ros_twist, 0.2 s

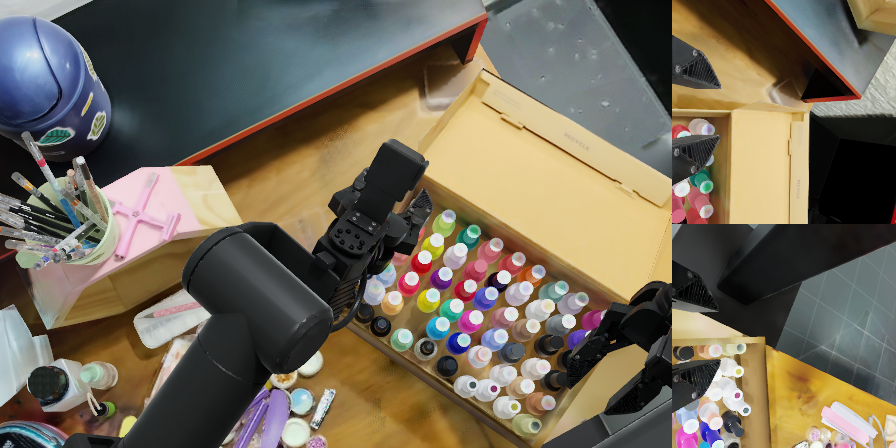R 131 -114 161, -29 54 -79, 88 48 1, 45. L 427 -18 165, 36 -55 -76, -84 -55 0, 45. Camera 220 161 1203, 19 -9 -98, -42 -91 0

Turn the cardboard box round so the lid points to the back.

right_twist: {linear: {x: -0.002, y: -0.005, z: -0.002}, angular: {x: 0.01, y: 0.03, z: -0.02}}
right_gripper: {position: 0.045}
left_twist: {linear: {x: 0.000, y: -0.002, z: -0.006}, angular: {x: 0.01, y: -0.01, z: 0.00}}
left_gripper: {position: 0.045}
